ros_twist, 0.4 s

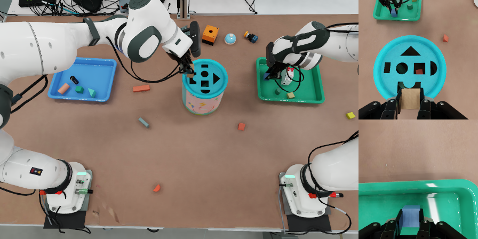R 539 -443 31, 2 21 -98, 100 -10 0, 29. L 404 -23 293, 2 -40 -91, -100 0 -2, 30. Camera -98 3 1024, 36 2 -93, 1 -100 -2

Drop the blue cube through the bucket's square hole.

right_twist: {linear: {x: 0.002, y: 0.000, z: 0.013}, angular: {x: 0.00, y: 0.00, z: 0.00}}
right_gripper: {position: 0.000}
left_twist: {linear: {x: -0.026, y: -0.087, z: -0.035}, angular: {x: -0.01, y: 0.00, z: -0.06}}
left_gripper: {position: 0.000}
